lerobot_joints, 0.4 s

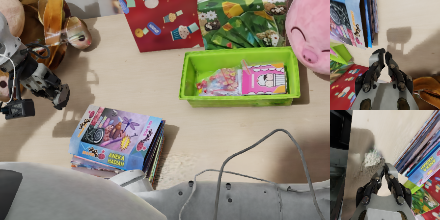R joints -40 -66 -1 -121 -73 -27 82, 228 45 34, 29 29 -91, 76 51 40, 0. L joints 8 -42 0 -67 160 -9 72, 465 289 83, -9 -33 -94, 2 94 -33, 0. Camera 4 -212 741, 53 28 -80, 16 -96 -24
{"right_j1.pos": -40.5, "right_j2.pos": -66.1, "right_j3.pos": -1.5, "right_j4.pos": -121.4, "right_j5.pos": -72.6, "right_j6.pos": -27.2, "right_j7.pos": 81.7, "right_grip.pos": 0, "left_j1.pos": 8.3, "left_j2.pos": -41.6, "left_j3.pos": 0.1, "left_j4.pos": -67.0, "left_j5.pos": 160.0, "left_j6.pos": -8.9, "left_j7.pos": 71.5, "left_grip.pos": 0}

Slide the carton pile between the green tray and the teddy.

{"right_j1.pos": -43.0, "right_j2.pos": -74.5, "right_j3.pos": -2.1, "right_j4.pos": -115.3, "right_j5.pos": -74.5, "right_j6.pos": -17.8, "right_j7.pos": 85.0, "right_grip.pos": 0, "left_j1.pos": 1.4, "left_j2.pos": -50.4, "left_j3.pos": 9.1, "left_j4.pos": -60.6, "left_j5.pos": 156.7, "left_j6.pos": -12.1, "left_j7.pos": 71.2, "left_grip.pos": 0}
